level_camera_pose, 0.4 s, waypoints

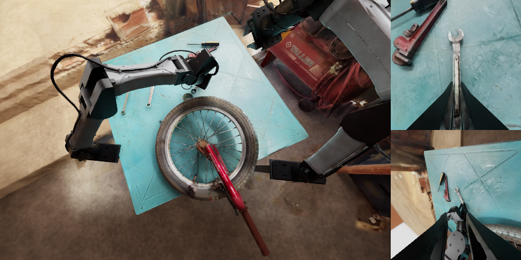R 160 401 406, -29 86 42, 42 51 -75, 35. L 4 606 400, 22 83 51, 87 7 -49, 14. Camera 632, -4 97 24, 100 5 0
R540600352471586542542551425035 L501652350522583551587507451014

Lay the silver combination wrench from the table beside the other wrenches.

R540600351471586542542551425034 L487635354524578558592502460000
